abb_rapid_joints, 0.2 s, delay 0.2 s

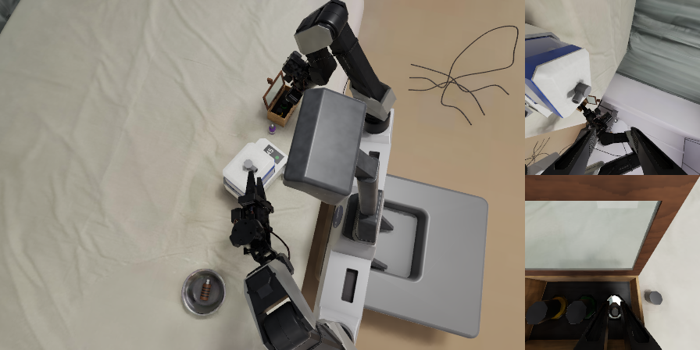R joints -17 113 -13 -51 5 2, 265 -412 56, 37 -11 -92, -27 -96 1, 12. L joints -42 104 -28 -73 -26 -94, 283 -6 282, 31 -94 -16, 43 -1 90, 42. Camera 207 206 1051, 7 -28 -96, -97 -26 0
T_ROB_R: MoveAbsJ [-17.3,112.7,-13.0,-50.7,4.7,2.2], vmax, fine, tool0;
T_ROB_R: g_MoveTo 11.7;
T_ROB_L: MoveAbsJ [-42.3,104.1,-28.3,-72.9,-26.2,-94.2], vmax, fine, tool0;
T_ROB_L: g_MoveTo 41.9;

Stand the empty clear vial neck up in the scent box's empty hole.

T_ROB_R: MoveAbsJ [-17.3,113.2,-12.9,-51.1,4.7,2.3], vmax, fine, tool0;
T_ROB_R: g_MoveTo 24.4;
T_ROB_L: g_MoveTo 42.2;
